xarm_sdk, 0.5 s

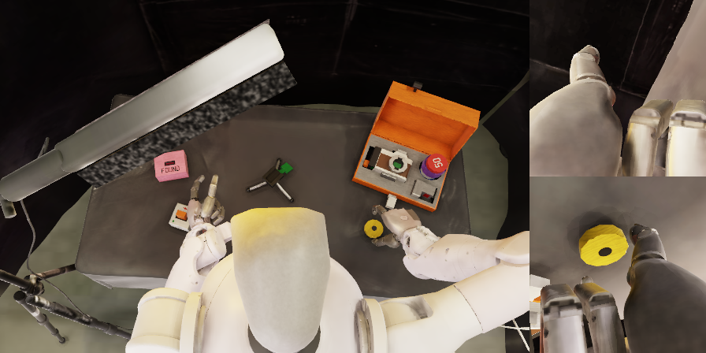R 305 -300 38, 1 20 -98, -100 8 0, 74, tips -49 -62 200, -46 -150 198, -18 -80 97, 2 -80 89, 20 -86 80. L 408 192 136, 89 -45 6, 30 47 -83, 92, tips -55 53 197, -54 164 195, -16 78 99, 5 79 94, 23 83 83. Camera 9 25 1272, 34 2 -94, 3 -100 -1
right.set_servo_cartesian([305.5, -299.7, 38.4, 179.9, 11.6, -94.3])
right.set_gripper_position(662)
right.move_thumb(-48.5, -61.5, 200.2)
right.move_index(-46.4, -149.5, 197.7)
right.move_middle(-17.7, -79.6, 96.9)
right.move_ring(1.6, -80.1, 88.8)
right.move_little(20.3, -86.0, 79.8)
left.set_servo_cartesian([408.1, 192.5, 135.6, -85.6, 33.5, -114.2])
left.set_gripper_position(827)
left.move_thumb(-55.3, 52.8, 196.9)
left.move_index(-54.2, 163.6, 195.1)
left.move_middle(-16.4, 77.9, 99.0)
left.move_ring(4.7, 79.3, 94.1)
left.move_little(22.5, 83.5, 83.2)

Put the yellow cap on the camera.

right.set_servo_cartesian([304.6, -297.8, 22.5, 179.9, 11.5, -94.4])
right.set_gripper_position(378)
right.move_thumb(-43.5, -73.2, 199.5)
right.move_index(-41.3, -135.3, 198.4)
left.set_servo_cartesian([408.1, 192.6, 135.7, -85.6, 33.5, -114.2])
left.set_gripper_position(848)
left.move_thumb(-55.2, 53.1, 197.0)
left.move_index(-53.9, 163.0, 195.3)
left.move_middle(-16.3, 77.8, 99.1)
left.move_ring(4.6, 79.4, 94.0)
